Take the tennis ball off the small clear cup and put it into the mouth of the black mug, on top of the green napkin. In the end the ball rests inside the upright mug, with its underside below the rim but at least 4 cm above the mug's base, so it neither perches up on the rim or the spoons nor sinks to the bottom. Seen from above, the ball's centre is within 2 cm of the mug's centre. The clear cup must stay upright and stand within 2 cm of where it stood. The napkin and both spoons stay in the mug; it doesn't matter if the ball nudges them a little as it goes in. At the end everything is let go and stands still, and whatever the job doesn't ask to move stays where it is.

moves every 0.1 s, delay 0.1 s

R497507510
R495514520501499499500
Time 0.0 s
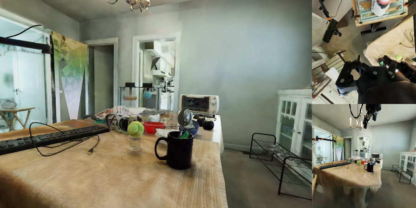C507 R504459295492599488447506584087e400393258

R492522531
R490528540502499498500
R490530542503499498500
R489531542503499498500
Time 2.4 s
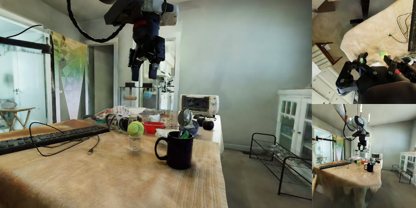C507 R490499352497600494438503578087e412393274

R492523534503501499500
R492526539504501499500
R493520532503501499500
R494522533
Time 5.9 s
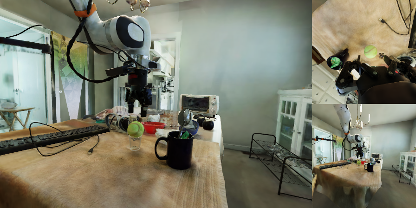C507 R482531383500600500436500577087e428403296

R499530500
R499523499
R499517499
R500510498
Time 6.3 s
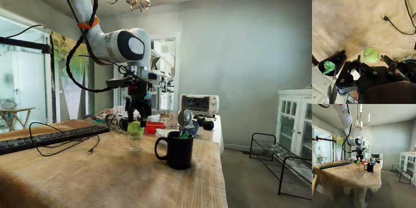C507 R482540383500600500436500577087e431406300

R500508498
R500507498
R500508498
R500510498
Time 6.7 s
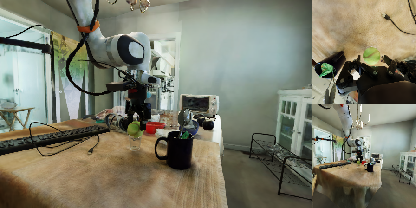C507 R482542383500600500436500577087e432407301

R500510498
R500508498
R501505497
R501502497
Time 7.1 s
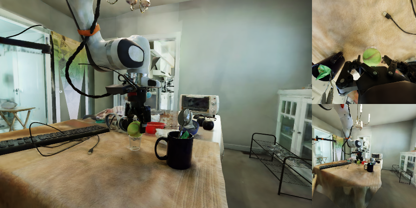C507 R482545384500600500436500577087e433408302

R501500497
R501499497
R501499497
R501499497500500499460
R500499498500500500460
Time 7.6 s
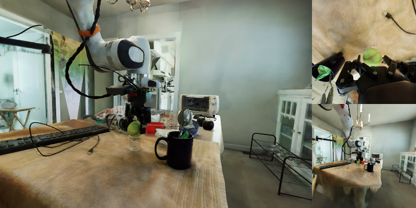C507 R482545383500600500436500577085e433408302

R500499498500500500460
R499499498500500500460
R499499498500500500460
R499499498500500500460
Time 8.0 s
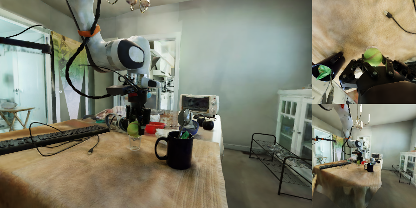C507 R482545383500600500436500577064e433408302

R499499498500500500460
R499499498500500500460
R499499498
R499499498
R499499498
hold
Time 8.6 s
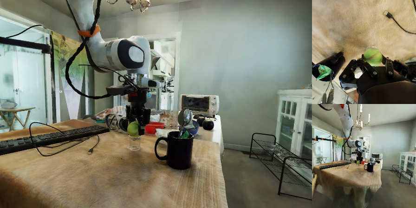C507 R482545383500600500436500577064e433408302

hold
hold
hold
hold
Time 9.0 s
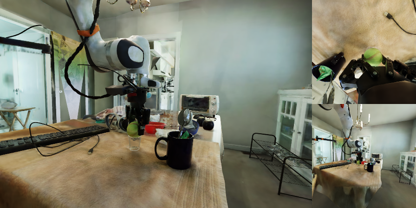C507 R482545383500600500436500577064e433407301

hold
R500489501
R500479501
R500463501
R498450499
R496442497
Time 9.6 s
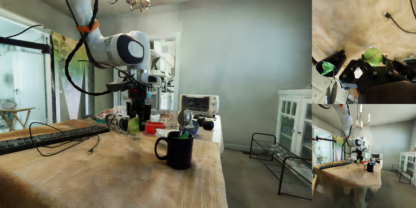C507 R483538383502600501436500577064e430405299

R495438498
R501443495498500503490
R507449492499500504490
R519465485499499504490
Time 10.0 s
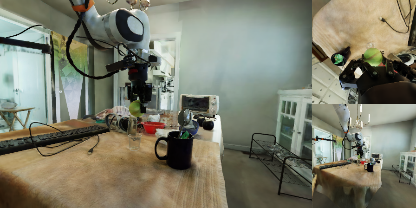C507 R484520382504600501437502578064e425400292

R530478479499499504490
R537487476499498504490
R527494483499498505490
R527498485499498505490
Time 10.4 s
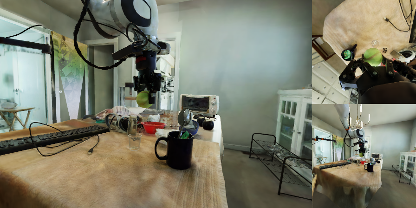C507 R494515374504600500437502578064e424399288

R528501485499498505490
R533503483499498504490
R527504488499498504490
R530508487500498505490
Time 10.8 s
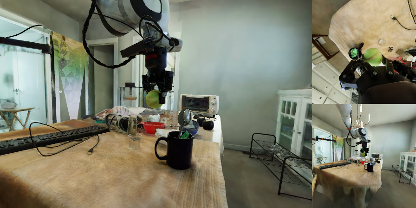C507 R503514368504600500437503578064e426399287

R531510488500498505490
R533511488500498505490
R531511490500498504490
R527511494500498504490
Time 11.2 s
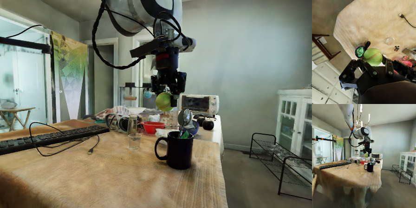C507 R511516361503600499437503578064e429400287

R522511497500498504490
R519510500501498504490
R517509501501498504490
R515508502501498503490
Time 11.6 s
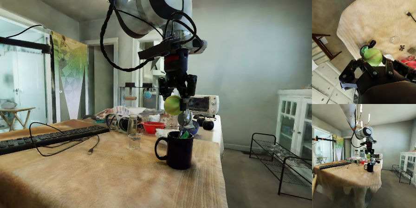C507 R516518358503600499437503578064e432401288

R514507503501499503490
R513507503501499503490
R513507503501498503490
R513507503501498503490
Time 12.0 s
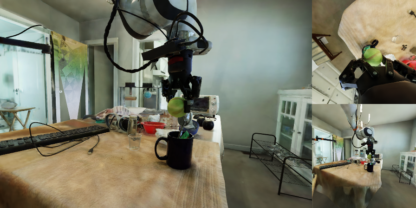C507 R518519357503600499438503578064e433402288

R511506505501498503490
R509506506501498503490
R507505507501498503490
R506505507501498503490
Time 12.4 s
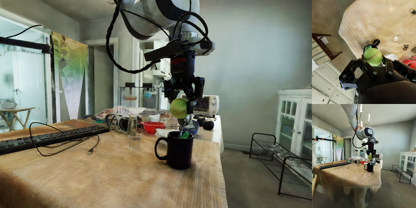C507 R520520356503600498437503578064e434402288

R506504507501498503490
R506504507501498503490
R505504506501499503490
R503503504
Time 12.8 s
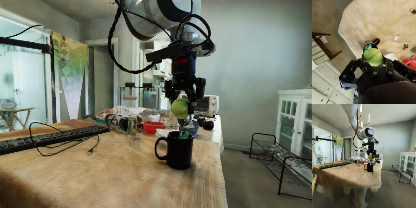C507 R521520357502600499436502577064e435403289

R500502502
R498500501
R497498501
R497498500
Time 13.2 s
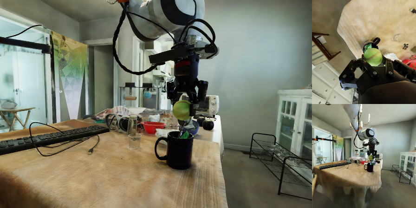C507 R522521358500600500436500577064e437404290

R498498499
R498499498
R499499498
R499499498
R498499498
R498499499
R498499499
R498509499
R498520499
R498519499
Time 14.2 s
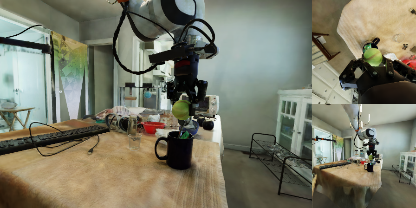C507 R521522357499600499436500577064e437404290

R500525501
R503526504
R504527505
R505526505
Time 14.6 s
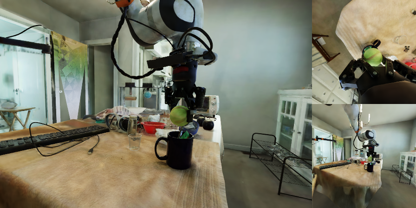C507 R520526357498600498436500577064e438405291

R505523505
R505517505
R505514504502500497490
R505514504502500497490
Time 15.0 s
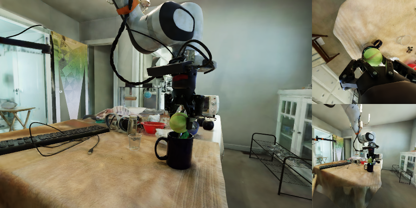C507 R520531357498600498436500577064e440407292

R504515504
R504516504
R504515504
R504512504
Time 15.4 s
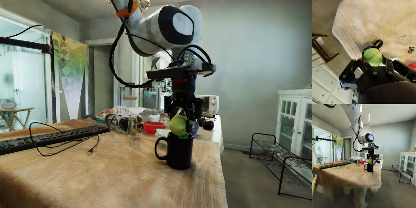C507 R520534357498600499436500577064e441407293

R505510504
R505508504
R505507504
R504507504501500498523
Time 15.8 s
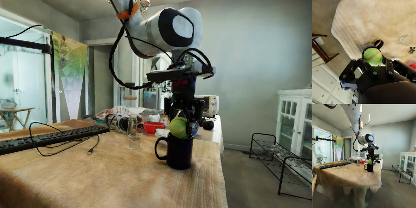C507 R520535357498600499436500577064e441408293

R504507504501500498523
R503506503501500498523
R502505502500500499517
R501503500500501499508
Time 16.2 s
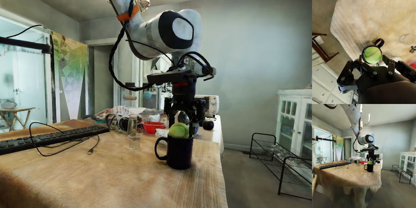C507 R521536358500600500436500577083e442408294

hold
hold
hold
hold
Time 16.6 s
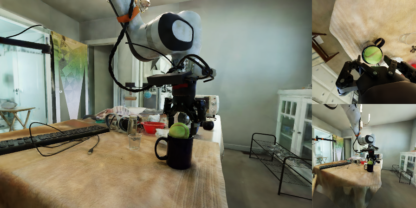C507 R521536358500600500436500577088e442408294

hold
hold
hold
hold
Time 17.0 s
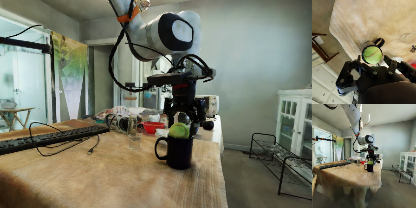C507 R521537358500600500437500577088e442408294

hold
hold
R500499498
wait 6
R500485500
R500472500
R499454500
R497440498
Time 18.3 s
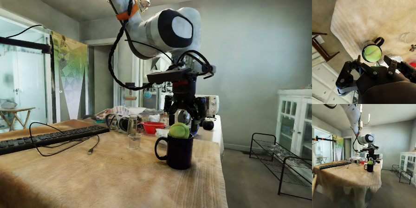C507 R522531359502600501437500577088e439406292

R497441498
R497446499
R498466499498499503500
R498484500498499503500
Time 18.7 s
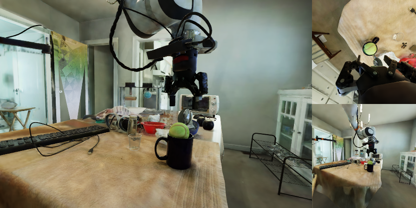C507 R521515358503600501437501577088e434402288

R499496501498499503500
R500501501498499503500
R500502501499499503500
R501502502499500503500
